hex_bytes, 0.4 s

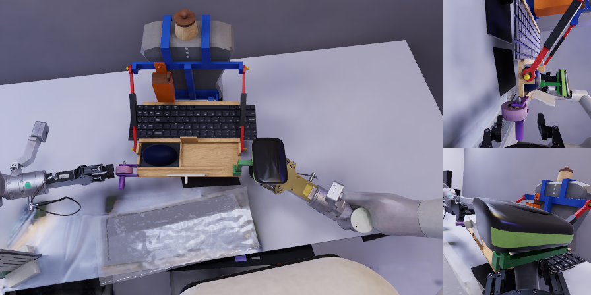R 110 719 253, -86 -17 48, 51 -16 85, 50. L -288 734 243, 92 30 27, 31 -95 -1, 51. Camera 848, 0 92 39, 100 0 0

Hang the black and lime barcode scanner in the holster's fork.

8318078107FE81D80F03080080080080080080044E
